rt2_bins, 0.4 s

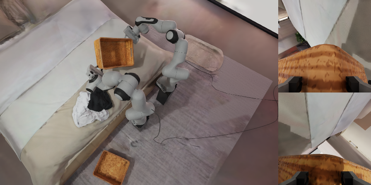R -602 -186 743, -52 81 -27, -70 -23 67, 44. L -649 261 717, -6 -94 -34, 55 25 -80, 59. Camera 184 -469 2010, -24 26 -94, 74 67 0

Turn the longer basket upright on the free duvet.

0 152 138 100 126 80 149 115 144 133 102 145 87 120 72
